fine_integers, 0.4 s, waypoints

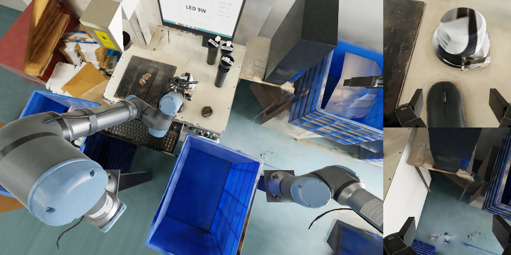R 366 -543 421, 48 -1 -88, -2 -100 1, 87. L 498 64 76, 56 -7 -82, -12 -99 0, 79. Camera 102 0 868, 24 0 -97, 0 -100 0
36642,-54330,42094,30354,-225,7724,8725,49789,6400,7626,29550,-1783,9229,7893

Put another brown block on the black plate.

36644,-54328,42094,30354,-224,7724,8730,47632,3160,7857,29831,-563,9298,7948
